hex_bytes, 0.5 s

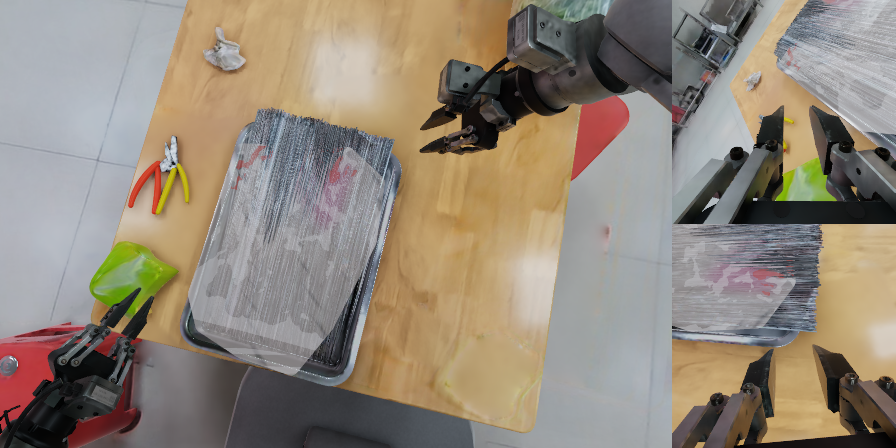R 105 547 214, -50 87 2, 6 1 100, 33. L -292 540 -14, 39 38 84, 47 70 -53, 21. Camera 690, -5 99 16, 100 5 0

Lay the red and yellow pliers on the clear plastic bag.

5297C15B28138077FD8E571460F9DE7225284B2C07
